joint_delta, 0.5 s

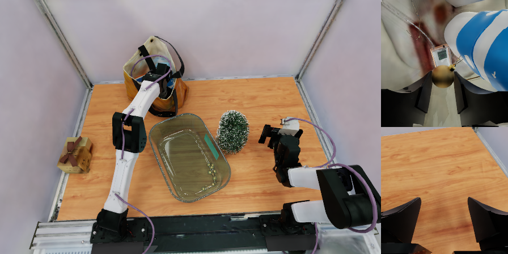R joints 6 78 12 52 17 5, 346 -324 84, 95 -21 -23, -22 -98 -1, 88. L joints -17 150 142 -56 -12 -73, 577 140 42, 46 8 -88, 78 -52 36, 38. Camera -129 38 872, 55 0 -83, -4 -100 -2

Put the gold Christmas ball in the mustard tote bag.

L497499512488496505494
